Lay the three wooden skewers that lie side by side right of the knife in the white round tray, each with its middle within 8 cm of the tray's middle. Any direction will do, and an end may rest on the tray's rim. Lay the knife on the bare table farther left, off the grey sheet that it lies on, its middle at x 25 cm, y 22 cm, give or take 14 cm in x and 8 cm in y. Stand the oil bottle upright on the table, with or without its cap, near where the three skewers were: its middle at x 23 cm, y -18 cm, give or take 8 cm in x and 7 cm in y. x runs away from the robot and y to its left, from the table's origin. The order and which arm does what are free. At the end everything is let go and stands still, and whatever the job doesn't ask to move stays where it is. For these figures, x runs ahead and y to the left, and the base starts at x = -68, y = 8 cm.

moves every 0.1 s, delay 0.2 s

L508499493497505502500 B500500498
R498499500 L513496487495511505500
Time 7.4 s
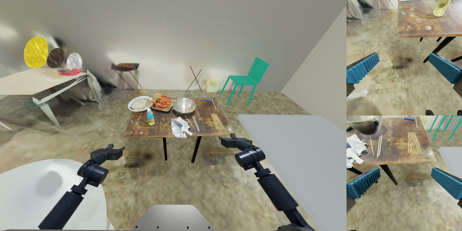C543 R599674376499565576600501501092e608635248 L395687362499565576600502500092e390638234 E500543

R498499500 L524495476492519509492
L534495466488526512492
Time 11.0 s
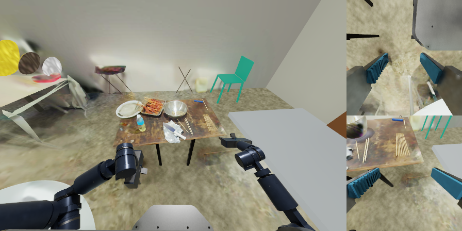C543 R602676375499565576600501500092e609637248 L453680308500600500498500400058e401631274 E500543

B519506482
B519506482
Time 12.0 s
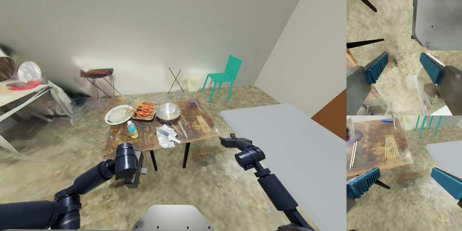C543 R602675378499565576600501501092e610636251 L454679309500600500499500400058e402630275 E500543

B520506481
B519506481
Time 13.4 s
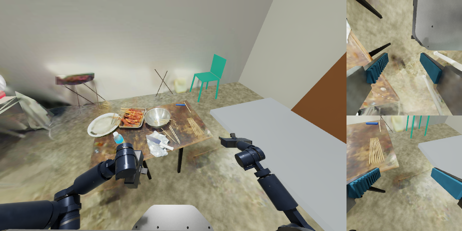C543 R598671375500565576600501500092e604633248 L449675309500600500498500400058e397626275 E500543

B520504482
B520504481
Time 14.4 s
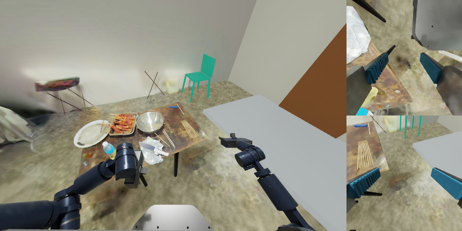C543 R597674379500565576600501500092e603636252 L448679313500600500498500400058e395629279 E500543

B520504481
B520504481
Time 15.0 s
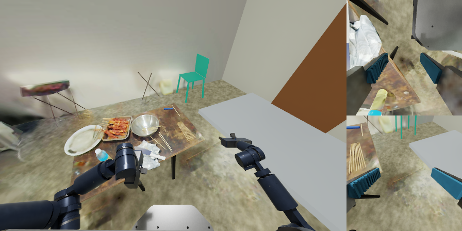C543 R600673373500565576600501500092e606634246 L451677307500600500498500400058e398628273 E500543

B520503482
B520503482
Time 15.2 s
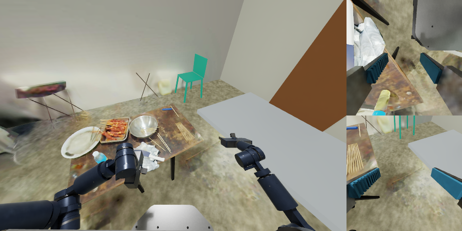C543 R602676374499565576600501501092e609638247 L453680307500600500499500400058e401631273 E500543

B520503482
B520504481
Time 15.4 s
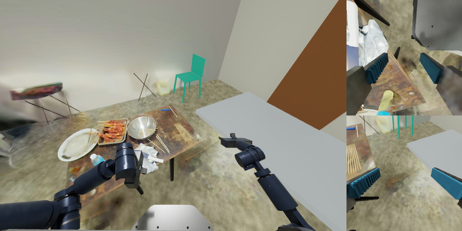C543 R599677376499565576600501500092e606638249 L450681309500600500498500400058e398632275 E500543

B520504481
B520504481
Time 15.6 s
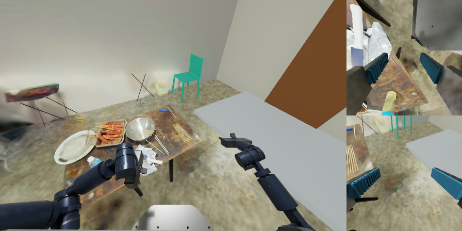C543 R602674375500565576600501500092e608635248 L453678309500600500498500400058e400629276 E500543

B520504481
B520504482
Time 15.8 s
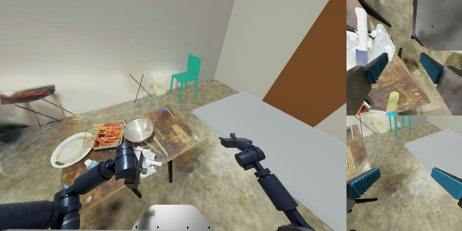C543 R603675376499565576600501501092e610636248 L454679308500600500499500400058e402630273 E500543

B520504482
B520504482
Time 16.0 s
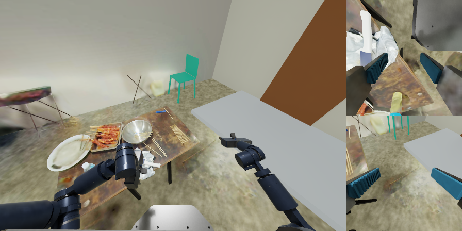C543 R600673380500565576600501499092e606634252 L451677314500600500497500400058e398628281 E500543

B520504482
B520504481
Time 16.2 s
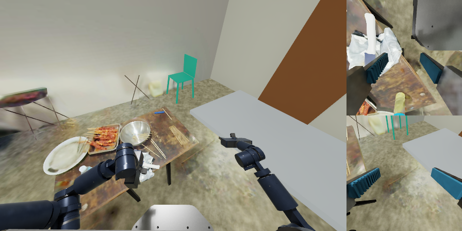C544 R600676375499565576600501501092e608638247 L452680307500600500499500400058e400631274 E500543

B520503481
B520503481
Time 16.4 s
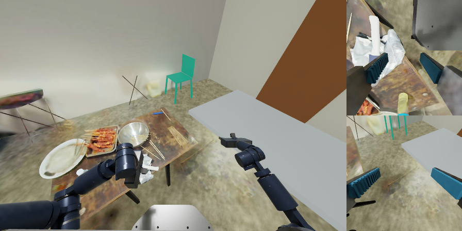C543 R602675376499565576600501501092e610636249 L454679308500600500499500400058e402630274 E500543

B520503482
B521504482
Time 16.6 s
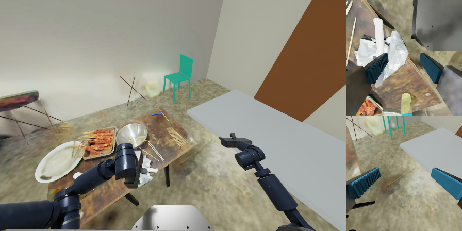C543 R600670376499565576600501501092e608631249 L452674308500600500499500400058e400624274 E500543

B521504482
B521504482
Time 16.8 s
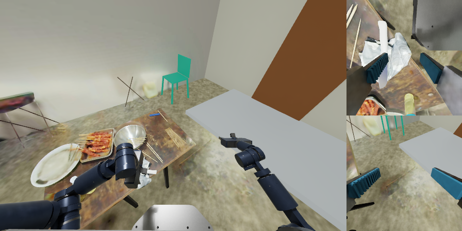C543 R599677375500565576600501500092e605638247 L450681308500600500498500400058e398632275 E500543

B520504481
B520504481
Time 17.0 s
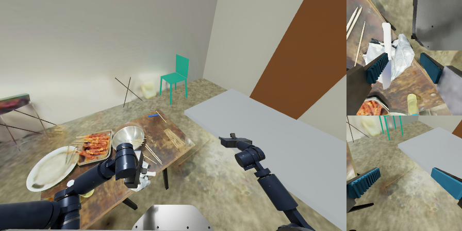C543 R599671374499565576600501500092e606633246 L450675307500600500498500400058e398626273 E500543

B520504481
B520504481
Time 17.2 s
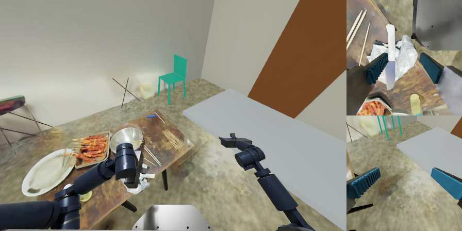C543 R599671374499565576600501500092e606633246 L451675307500600500498500400058e398626273 E500543

B520504482
B515503487
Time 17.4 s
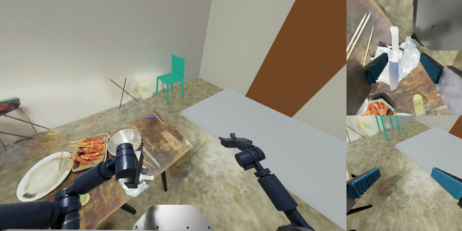C543 R603675375499565576600501501092e610636248 L454679308500600500499500400058e402630274 E500543

B511502492
B506501495
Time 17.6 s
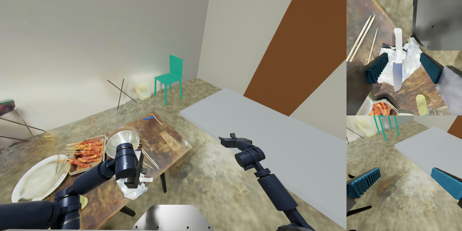C543 R598675373499565576600501501092e605637245 L449679305500600500499500400058e397630270 E500543

hold
hold
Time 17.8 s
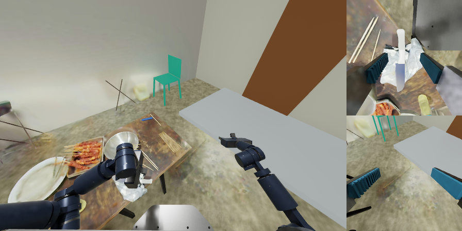C543 R597675372498565576600501502092e605637245 L449679304500600500500500400058e397630269 E500543

hold
hold
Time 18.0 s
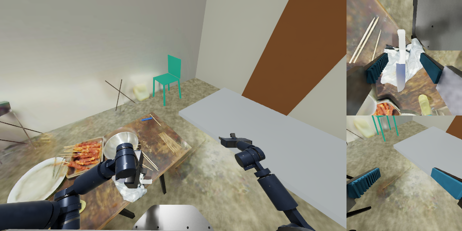C543 R601675377499565576600501501092e610637249 L453679308500600500499500400058e402630274 E500543

E706563
E706563
E663526
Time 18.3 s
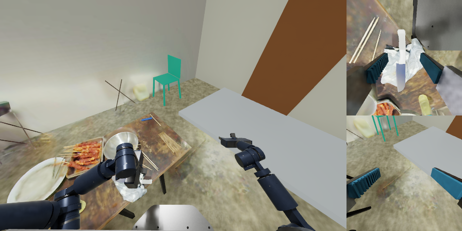C543 R601675377498565576600501501092e610637249 L453679308500600500499500400058e401630274 E511549

E593502
E527501
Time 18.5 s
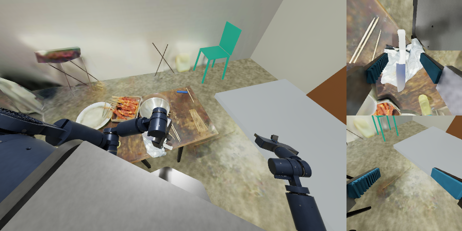C555 R648673323528565571593501463092e606634203 L485677317500600500461500408058e424628305 E532555

hold
hold
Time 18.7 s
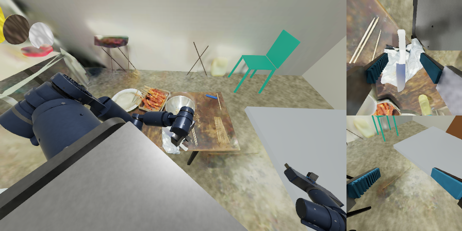C555 R675670276548565559577501436092e598631174 L518674320500600500435500424058e456625328 E541555

L499508502500500500492
L497517504500499499492
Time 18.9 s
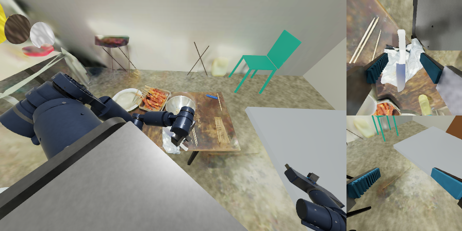C555 R675670275548565558577501436092e598631174 L518674320500600500434500425058e456625328 E541555

L494529507500498500487
L493538509500498500488e483511486
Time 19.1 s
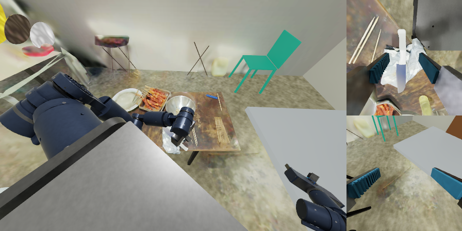C555 R675670275548565558577501436092e598631174 L518676321501600500434500424052e455625328 E541555

L494536508500498500490e485511482
L496532503500498500493
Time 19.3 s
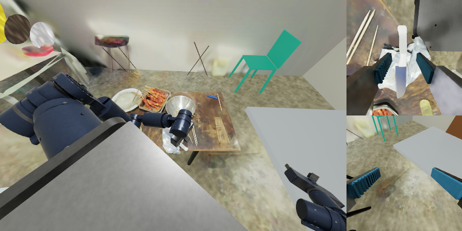C555 R675670275548565558577501436092e598631174 L517683323501600500435501424043e452627327 E541555

L499524502
L499518500
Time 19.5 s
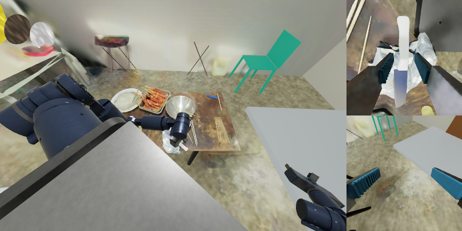C555 R675670275548565558577501436092e598631174 L516692324501600500437501423037e448629324 E541555

L500511500e499504490
L500506500e500504488
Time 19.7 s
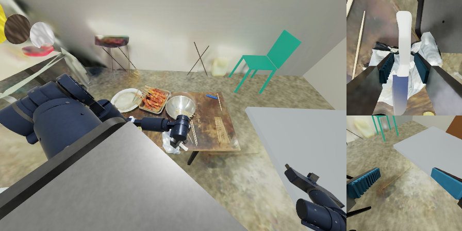C555 R675670275548565558577501436092e598631174 L516696324501600500437501422036e447630323 E541555

L500504498
L499504499
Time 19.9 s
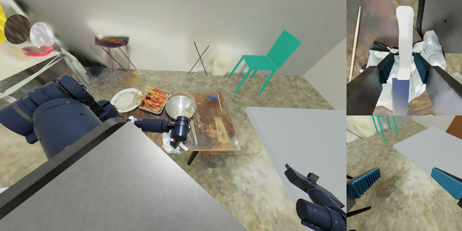C555 R675670275548565558577501436092e598631174 L516697325501600500437501423036e447630321 E541555

L499503500499500500473
L500501500499500500473
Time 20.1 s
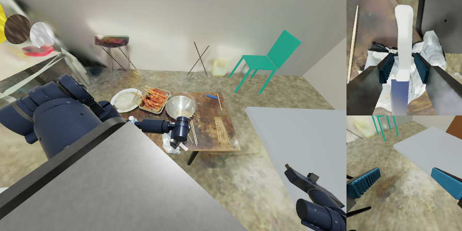C555 R675670275548565558577501436092e598631174 L516698324501600500437501422036e447630320 E541555

L500500500500500500488
L500500500500500500488
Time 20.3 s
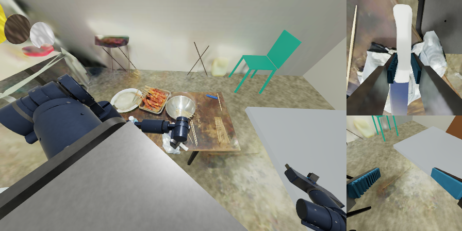C555 R675670275548565558577501436092e598631174 L516698324501600499437500422023e447630320 E541555

L500501500500500500488
L500493500
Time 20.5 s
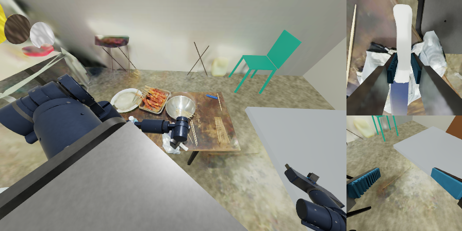C555 R675670275548565558577501436092e598631174 L516698324501600499437500422023e447630320 E541555

L500486500
L500482500e505501494
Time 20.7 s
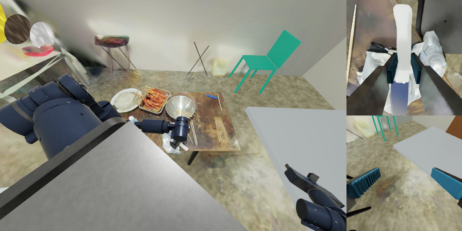C555 R675670275548565558577501436092e598631174 L515697324501600500437500422023e447630320 E541555

L500480500e507501493
L501484500
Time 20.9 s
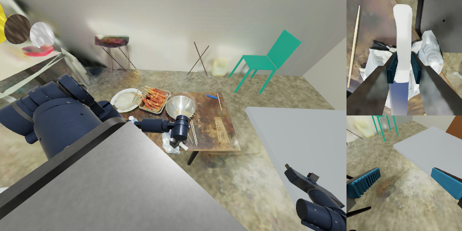C555 R675670275548565558577501436092e598631174 L515693325501600500437500423023e448630320 E541555

L500489500
L500495500
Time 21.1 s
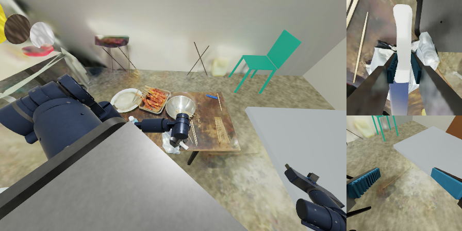C555 R675670275548565558577501436092e598631174 L515690324500600500437500422023e449630319 E541555

hold
hold
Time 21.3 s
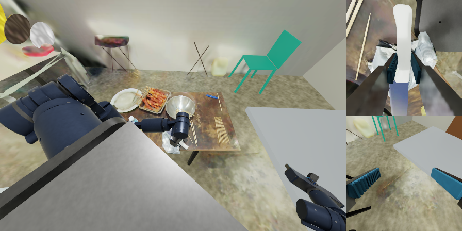C555 R675670275548565558577501436092e598631174 L515689324501600500437500422023e449630319 E541555

hold
L491496502499503500490
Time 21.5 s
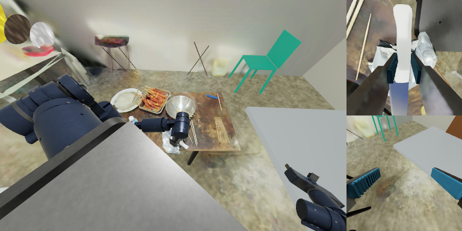C555 R675670275548565558577501436092e598631174 L515689324501600500437500422023e449630319 E541555

L482492504499506499490
L465492509498510498490
L451494512496514498490
